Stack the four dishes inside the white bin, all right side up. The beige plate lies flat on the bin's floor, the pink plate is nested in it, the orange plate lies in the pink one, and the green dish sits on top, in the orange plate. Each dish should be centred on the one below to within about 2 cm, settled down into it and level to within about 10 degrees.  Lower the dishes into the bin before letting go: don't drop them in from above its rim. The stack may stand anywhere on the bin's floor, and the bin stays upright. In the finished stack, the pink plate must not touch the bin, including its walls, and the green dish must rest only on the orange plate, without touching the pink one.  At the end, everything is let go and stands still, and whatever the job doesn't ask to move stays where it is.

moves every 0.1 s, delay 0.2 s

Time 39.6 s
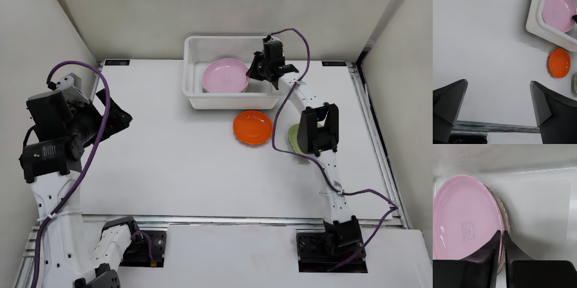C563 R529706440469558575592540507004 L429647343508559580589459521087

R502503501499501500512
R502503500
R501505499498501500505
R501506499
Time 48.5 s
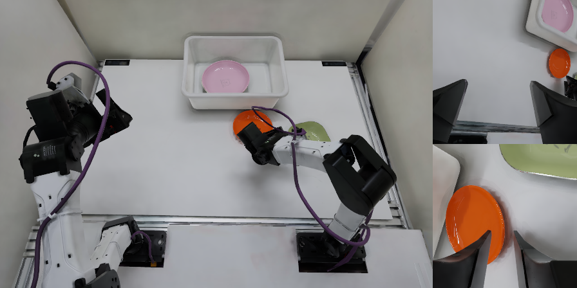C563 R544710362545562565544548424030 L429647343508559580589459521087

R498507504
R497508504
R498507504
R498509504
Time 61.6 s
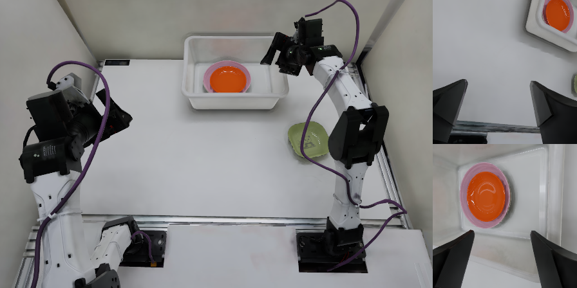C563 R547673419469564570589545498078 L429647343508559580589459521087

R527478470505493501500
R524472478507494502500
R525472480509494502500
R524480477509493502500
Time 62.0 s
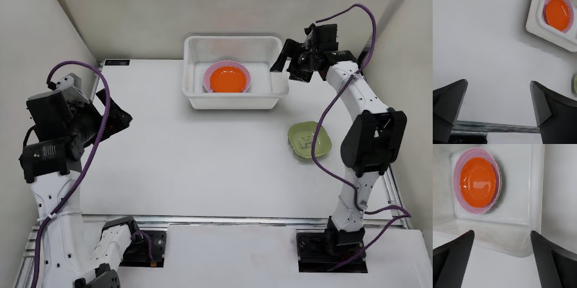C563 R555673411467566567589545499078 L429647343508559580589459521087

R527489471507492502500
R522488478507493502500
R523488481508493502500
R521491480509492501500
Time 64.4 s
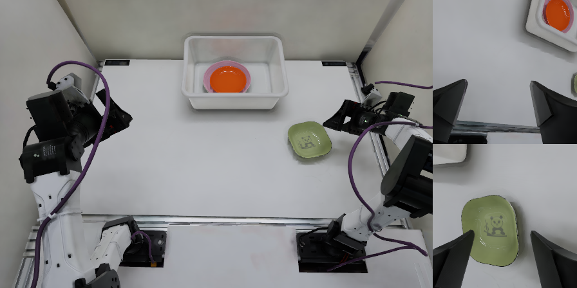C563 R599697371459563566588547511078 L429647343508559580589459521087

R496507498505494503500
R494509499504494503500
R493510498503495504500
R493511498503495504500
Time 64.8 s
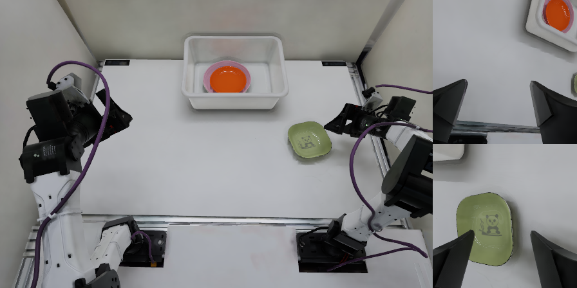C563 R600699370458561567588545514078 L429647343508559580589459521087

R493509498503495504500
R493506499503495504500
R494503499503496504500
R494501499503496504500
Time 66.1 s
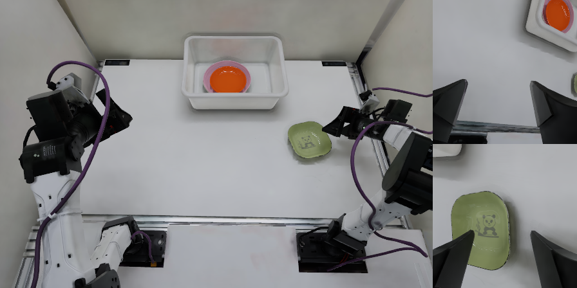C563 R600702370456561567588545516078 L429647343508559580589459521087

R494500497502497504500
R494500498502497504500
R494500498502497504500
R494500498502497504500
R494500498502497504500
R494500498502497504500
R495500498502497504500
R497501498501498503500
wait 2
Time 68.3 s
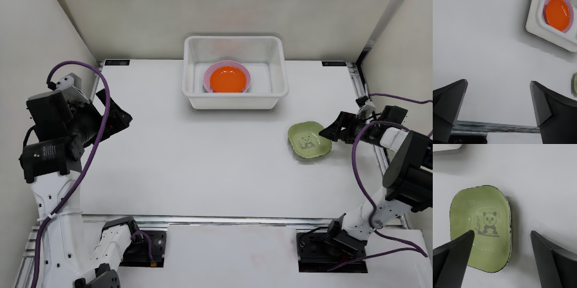C563 R597706368452558566585549519078 L429647343508559580589459521087

R499507501
R499507501
R498507501
R498507501
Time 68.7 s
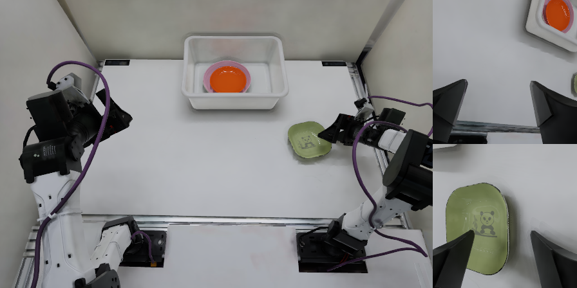C563 R597709368452558566585549519078 L429647343508559580589459521087

R498507502
R498507502
R499508502
R499508501
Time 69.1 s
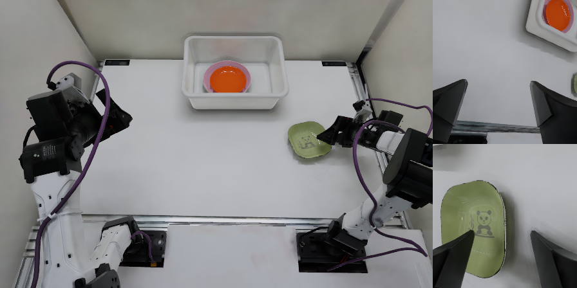C563 R597711368452558566585549519078 L429647343508559580589459521087

R500500500500500500500
R500500500500500500500
hold
hold
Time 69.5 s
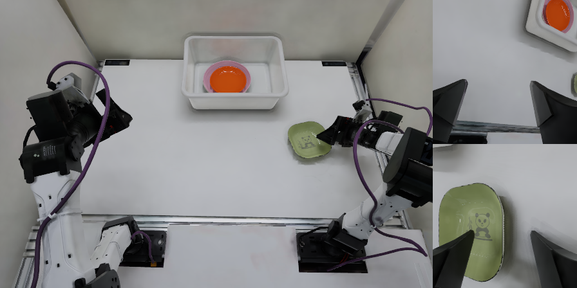C563 R597711369452556568585548521078 L429647343508559580589459521087

R499500499499500500460
R499500499499500500460
R499500499499500500460
R499501499499500500460
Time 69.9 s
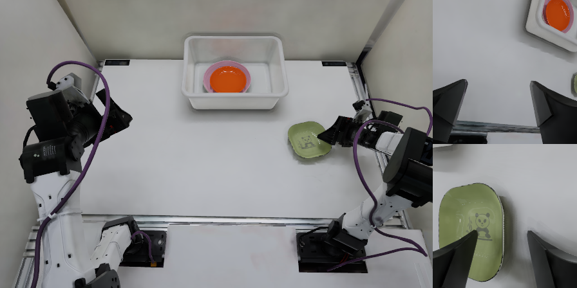C563 R597711369452556568585548521055 L429647343508559580589459521087

R499500499499500500464
R499500499499500500481
hold
hold
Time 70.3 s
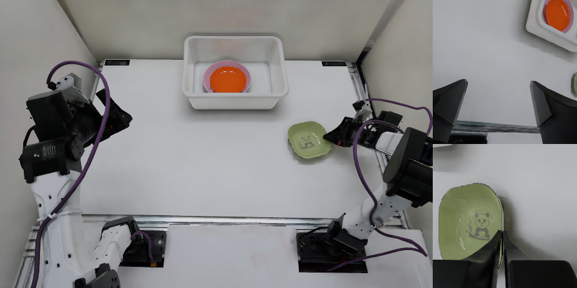C563 R597711369452556568585548521002 L429647343508559580589459521087

hold
R499496499
R499491499
R500477500498500501499
R500464500
R496441505497500501499
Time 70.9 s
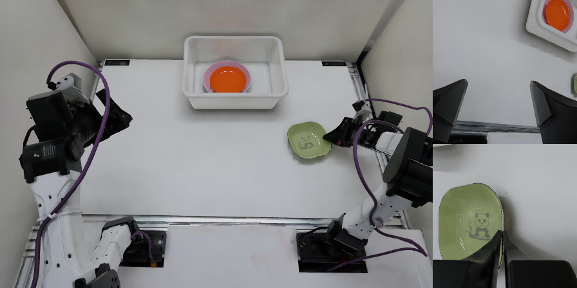C563 R597711368451557567585549520002 L429647343508559580589459521087

R493422511498500501499
R485413517498501501499
R475415516495501502499
R464426515493502504499
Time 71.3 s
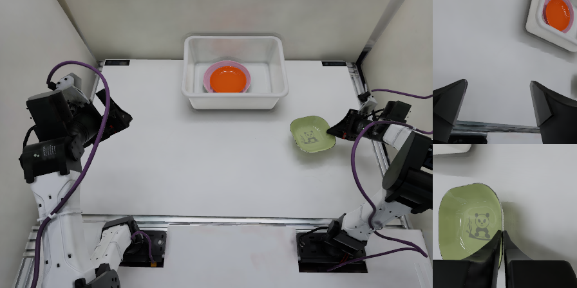C563 R597698370450557565584550520002 L429647343508559580589459521087

R460432516492504505499
R456438521493506505499
R454440526494508504499
R458451530496508503499
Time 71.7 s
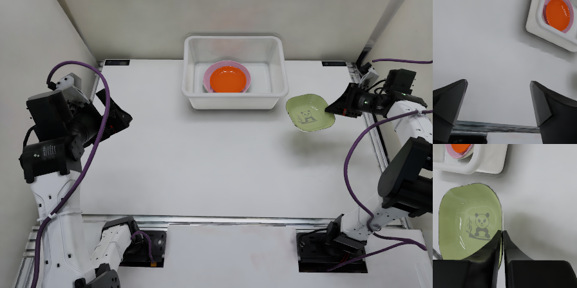C563 R587677378447558562583552521002 L429647343508559580589459521087

R463465531496509502499
R470480531494510502499
R481489524494510501499
R480489527497509500499
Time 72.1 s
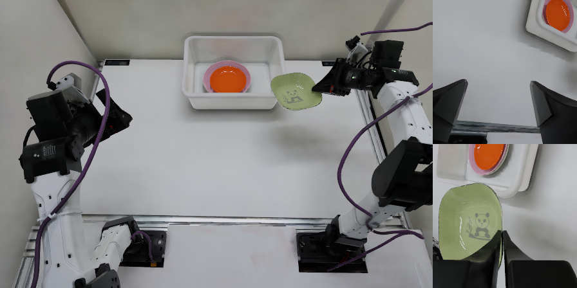C563 R571663387447559561582554519002 L429647343508559580589459521087

R477487530499509499499
R472485537501508499499
R476487531501507499499
R477491530501508499499
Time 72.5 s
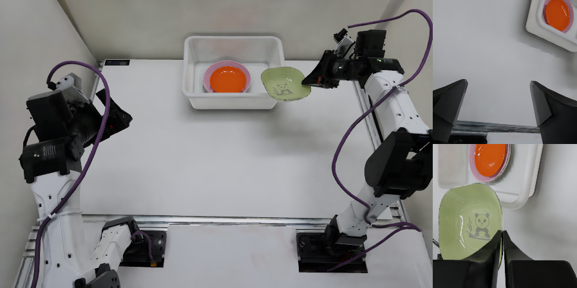C563 R565662393450561561583555513002 L429647343508559580589459521087

R478493531501509499499
R474493538502509498499
R477493532503507499499
R477497531502508499499
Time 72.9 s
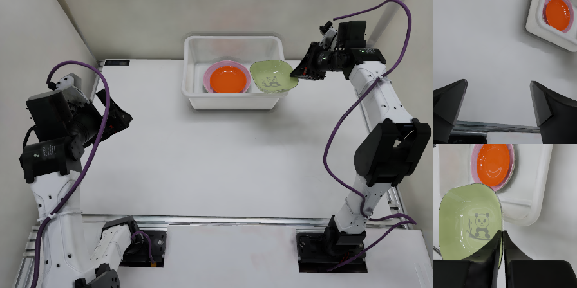C563 R556663403453563561584553510002 L429647343508559580589459521087

R478499531503508499499
R475497538504509499499
R478496531504507499499
R477499530504507499499
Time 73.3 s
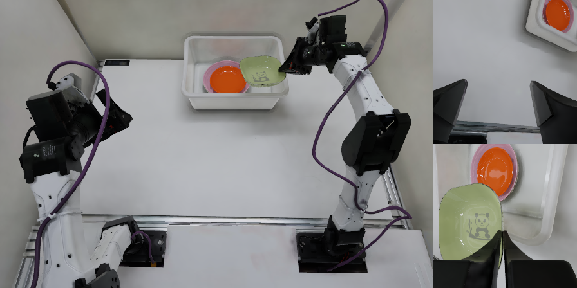C563 R550666410455565562585552508002 L429647343508559580589459521087

R477501530505508499499
R475502536507509499499
R479500530506508500499
R477503530507508500499
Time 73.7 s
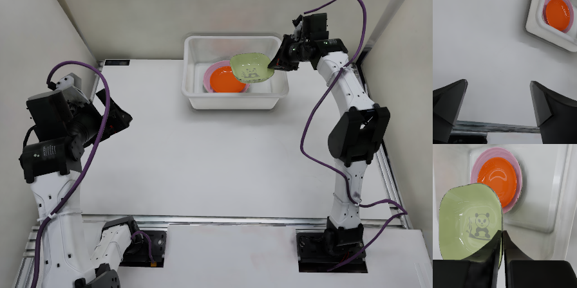C563 R541672419458566563587549506002 L429647343508559580589459521087

R478502531508509500499
R475502536510509500499
R479498531510508500499
R479504529509508500499
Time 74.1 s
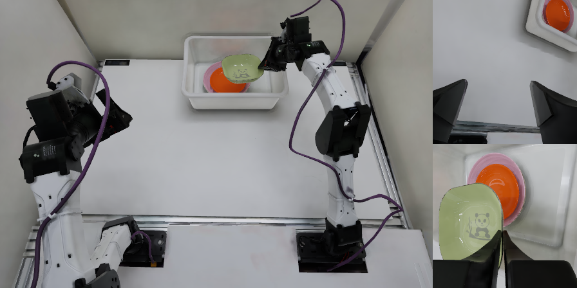C563 R534679425462566564588547503002 L429647343508559580589459521087

R481508526509509500499
R481507530511510500499
R484504526510509500499
R487502524511508501499
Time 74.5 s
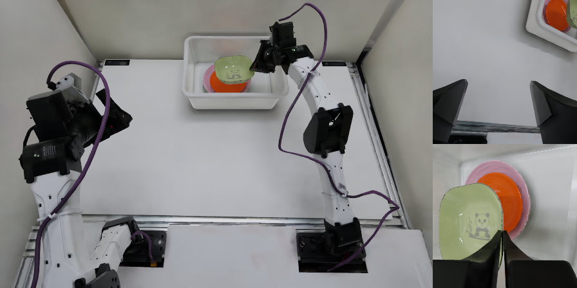C563 R529687429465567566589545502002 L429647343508559580589459521087

R491497522513507502499
R495493521514507503499
R495488520514507503499
R493469521516506504499
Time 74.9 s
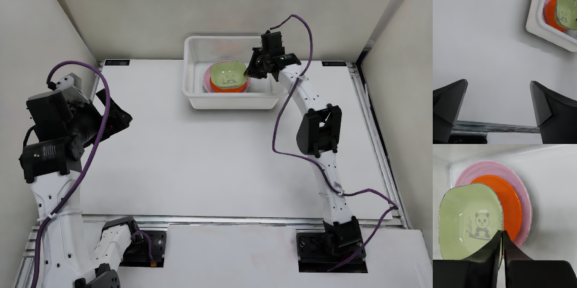C563 R526699432468568567591542500002 L429647343508559580589459521087

R494463519516506503498
R495465515514505503498
R496468513514505503498
R498470510513505503498
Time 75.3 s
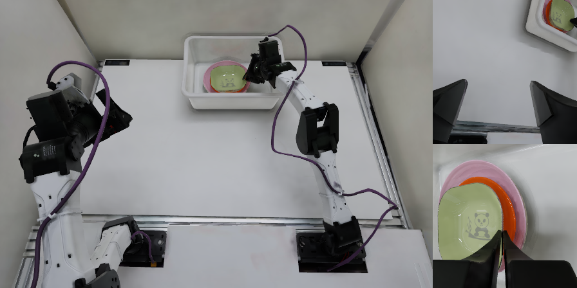C563 R525704434469565570590543500003 L429647343508559580589459521087

R499472509512506502498
R499472509511506502498
R499471509510506501498
R499470508509505501498
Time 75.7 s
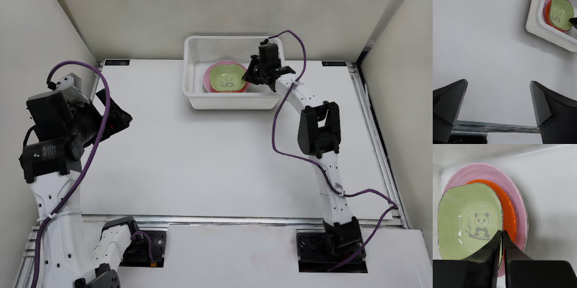C563 R525705434469561573590544502003 L429647343508559580589459521087

R499470507508505501498
R500470507507505501498
R500470507507505501499
R500470506507505501498
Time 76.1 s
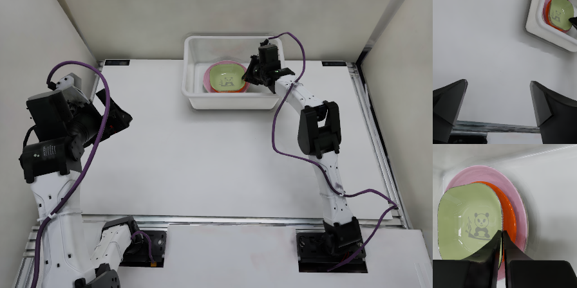C563 R524705435469559574589545502003 L429647343508559580589459521087

R500470507507505501498
R500470506507505501499
R499470506507505501498
R500470506507505501498
R500470506507505501498
R500470506507505501499
R500470506507505501498
R500470506507505501499
R500471507507504501498
R498472507507503502498
R498473507506502502499
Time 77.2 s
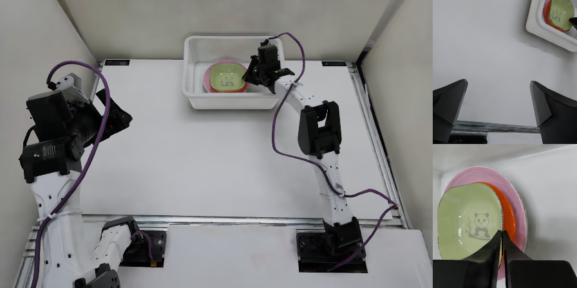C563 R525705435472559576590543500003 L429647343508559580589459521087

R497474506506501503499
R497474506506501503499
R496474506506500503499
R496474506506500503498
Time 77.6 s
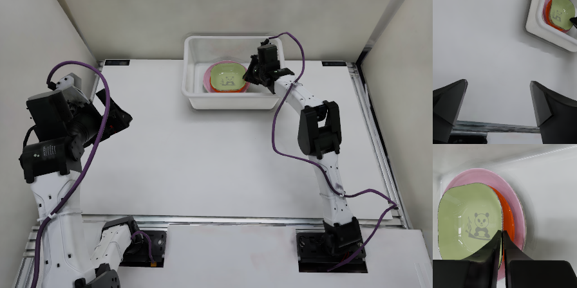C563 R525704435473559576591542499003 L429647343508559580589459521087

R496473506506500503499
R496474506506500503499
R496474506506500503499
R496474506506500503499
R496477506505500503499
R496482506504500502499
R495487506503500502499
R495492506503500502499
R495497505502500501499
R495504504500500501499
R495506505
R495509505500500500499
R496510504
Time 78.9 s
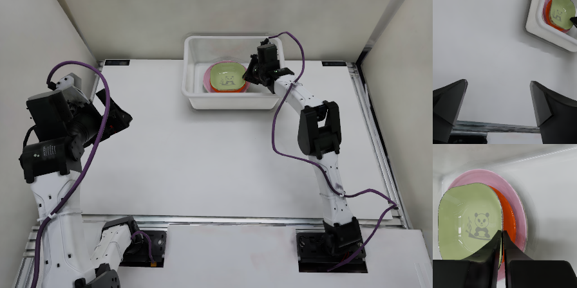C563 R525704435473559576590543500003 L429647343508559580589459521087

R497514503
R497515503498500500515
R498515503498500500515
R498515503498500500513
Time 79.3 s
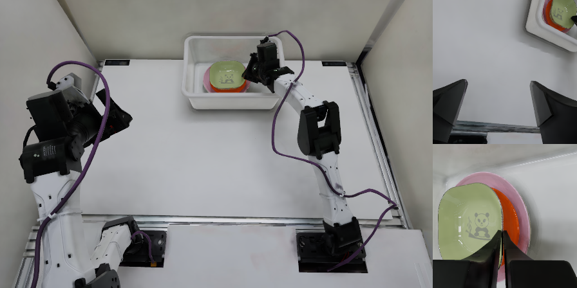C563 R524702436472558577590543500003 L429647343508559580589459521087

R498518502
R499519501
R499519501
R499519501
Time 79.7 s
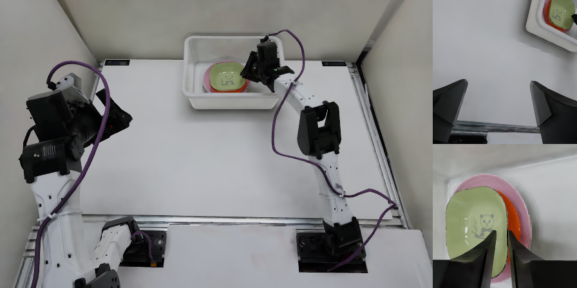C563 R524701436472557577590543501016 L429647343508559580589459521087

R500516501497500500508
R501514501497500500508
R504506500496500499506
R507496500496500499500
R514483492491503495500
R521475483485506492500
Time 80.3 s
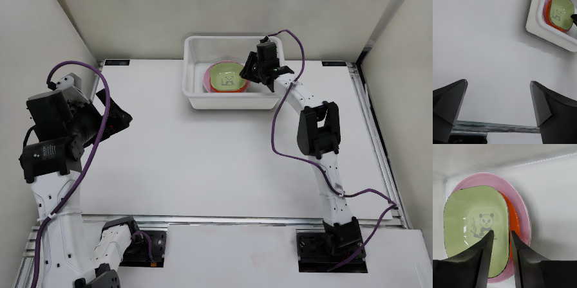C563 R524700436472558577590543500023 L429647343508559580589459521087

R530471468481508490540
R540477456477510488540
R551493446474509489540
R558484446477509492519
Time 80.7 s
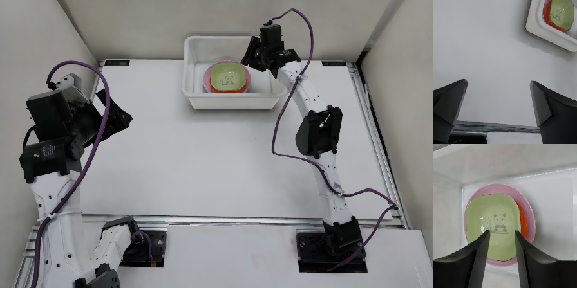C563 R527685433478563574592539495061 L429647343508559580589459521087

R560478455485508495515
R557467465493507498506
R547464475499505500500
R531472485501503501500
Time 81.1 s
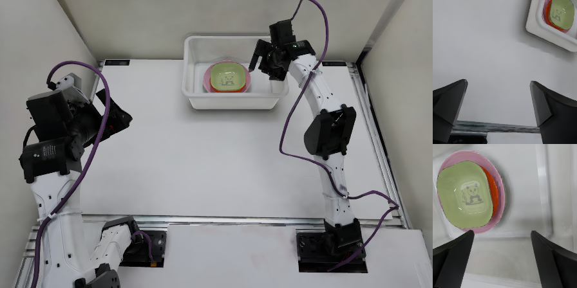C563 R542682418488579560594530480080 L429647343508559580589459521087

R523482491
R520491494
R520494494
R520490495500499501500
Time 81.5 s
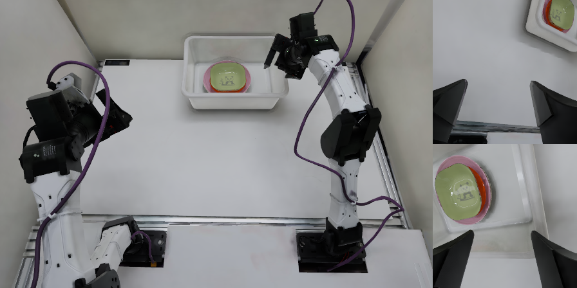C563 R550675415490578562592530477080 L429647343508559580589459521087

R518485495
R514484495
R514485494
R516485495500499500500
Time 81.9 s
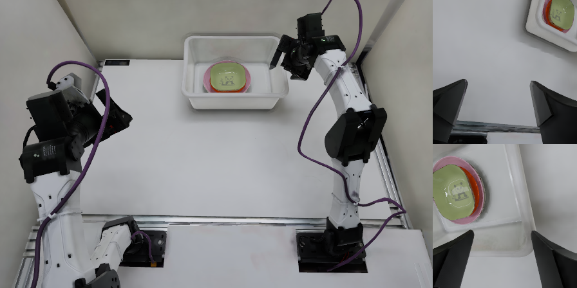C563 R555674414490578561592531475080 L429647343508559580589459521087

R514488495
R511489495
R507489497
R504490497
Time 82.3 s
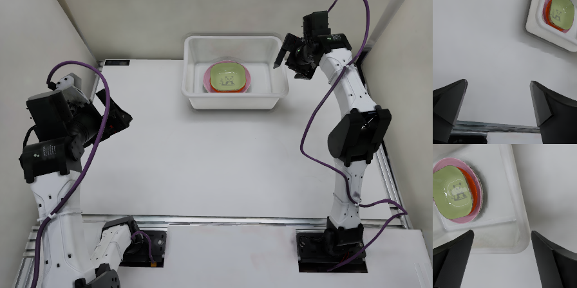C563 R558673413490579561592531475080 L429647343508559580589459521087

R504489497
R504489498
R504489498
R504489498
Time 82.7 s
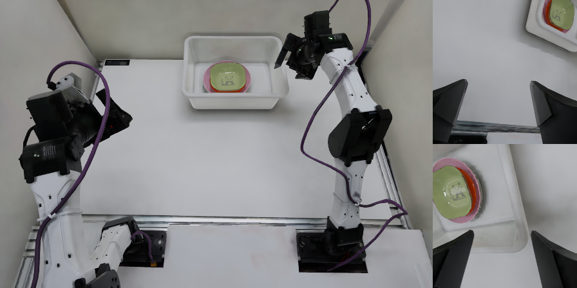C563 R558673413490579560592531475080 L429647343508559580589459521087

R504490498
R504491498
R504491498
R504491498
R504490498
R504491498
R504491498
R504490499
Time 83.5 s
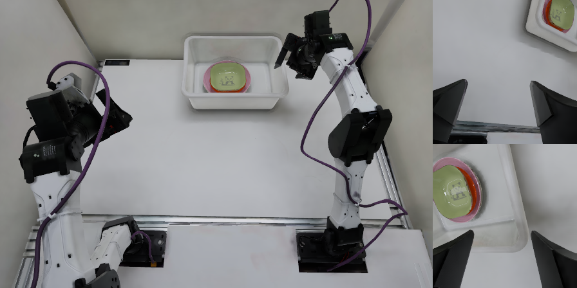C563 R558673413490579560592531475080 L429647343508559580589459521087

R504491499
R504490499
R504491499
R504491499
R504491499
R504491499
R504491499
R504491499
R504491499
R504491499
R504491499
R504491499
R504492499
R503493499
R501495499
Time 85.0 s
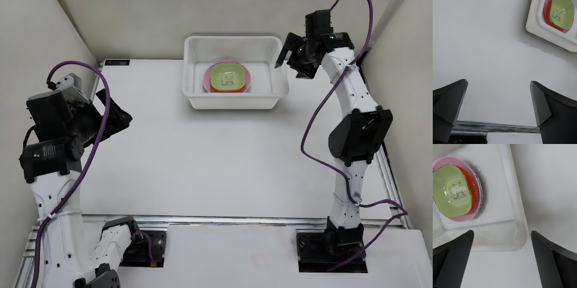C563 R559672413490579560592531476080 L429647343508559580589459521087

R499496499
R499496499
R499497499
R499497499
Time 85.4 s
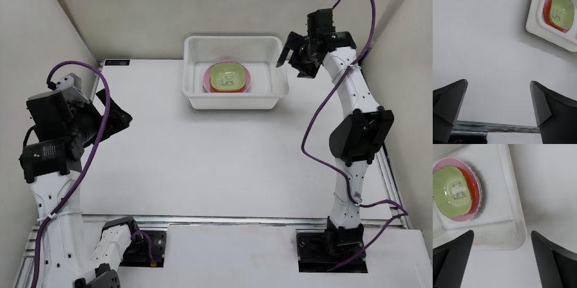C563 R559671413490579561592531476080 L429647343508559580589459521087

done
